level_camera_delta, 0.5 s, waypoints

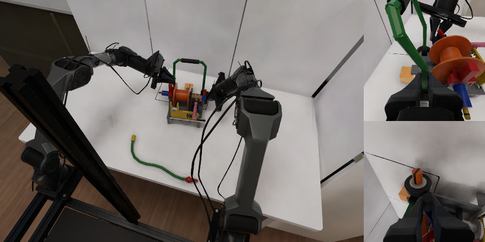R 125 714 626, -38 86 35, -14 32 -94, 15. L -38 675 687, 87 47 -13, -16 2 -99, 10. Camera 799, 0 82 57, 100 0 0

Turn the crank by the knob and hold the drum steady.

R497512491501500500485 L498503503499499501490
